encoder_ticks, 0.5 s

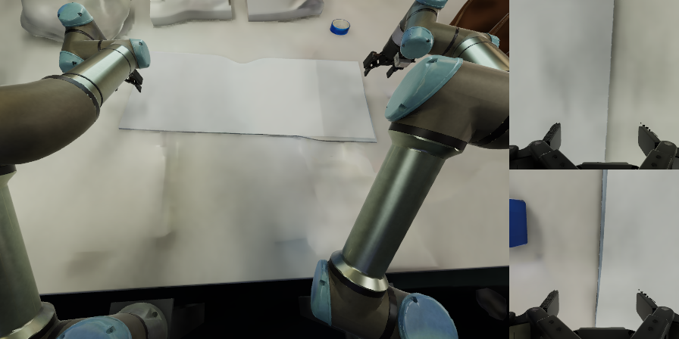R joints 65 -41 57 -115 -87 -20, 818 -526 95, 16 0 -99, 7 100 1, 88. L joints 92 -40 62 -121 -92 7, 822 456 48, 14 -1 -99, 8 100 0, 88. Camera 81 24 743, 46 -5 -89, -6 -100 3
2783,1580,2700,739,1062,1820,88,3093,1597,2752,672,1006,2124,88

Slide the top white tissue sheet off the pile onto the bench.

2796,1642,2666,717,1054,1833,88,3093,1597,2752,672,1006,2124,88
